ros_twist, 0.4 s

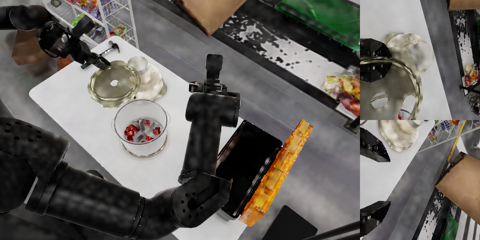R 606 -210 277, 61 46 -65, 58 -81 -4, 79. L 451 196 235, 53 -22 -82, -35 -94 2, 8. Camera 68 -534 1024, 40 34 -85, 65 -76 0

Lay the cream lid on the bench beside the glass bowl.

right_twist: {linear: {x: 0.000, y: 0.000, z: 0.000}, angular: {x: 0.00, y: 0.00, z: 0.00}}
right_gripper: {position: 0.080}
left_twist: {linear: {x: -0.163, y: 0.165, z: -0.077}, angular: {x: 0.02, y: 0.00, z: 0.44}}
left_gripper: {position: 0.000}
